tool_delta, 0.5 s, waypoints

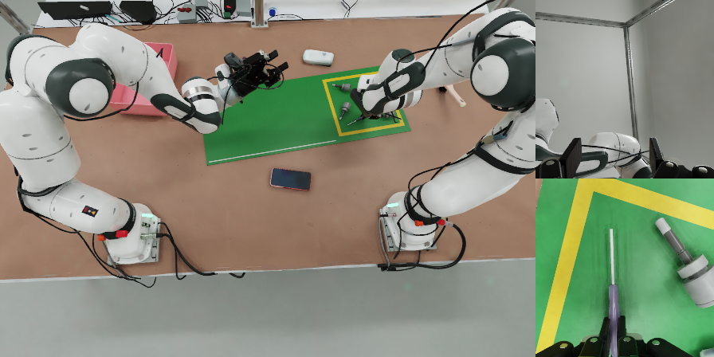R 431 994 614, 1 100 0, -49 0 87, 10. L 46 653 600, 82 -54 17, -53 -84 -11, 64. Camera 1018, 1 95 31, 100 -1 0

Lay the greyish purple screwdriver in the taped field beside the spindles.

R498506505500500501490 L500500500500500500499
